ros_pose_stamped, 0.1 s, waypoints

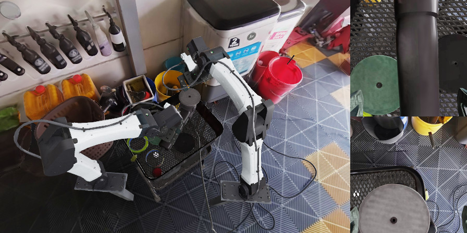R 422 -51 192, 31 20 -93, 56 -83 1, 98. L 216 45 110, 38 -19 -91, -44 -90 0, 86. Camera -123 1 861, 48 1 -88, 7 -100 2
right_pose: {position: {x: 0.4223, y: -0.0515, z: 0.1922}, orientation: {x: -0.939, y: -0.290, z: -0.180, w: 0.051}}
right_gripper: {position: 0.0982}
left_pose: {position: {x: 0.2157, y: 0.0447, z: 0.1095}, orientation: {x: 0.951, y: -0.219, z: 0.211, w: 0.050}}
left_gripper: {position: 0.0860}

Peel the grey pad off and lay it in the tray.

right_pose: {position: {x: 0.4214, y: -0.0395, z: 0.1851}, orientation: {x: -0.936, y: -0.302, z: -0.174, w: 0.057}}
left_pose: {position: {x: 0.2186, y: 0.0402, z: 0.1027}, orientation: {x: 0.951, y: -0.212, z: 0.219, w: 0.047}}
left_gripper: {position: 0.0852}
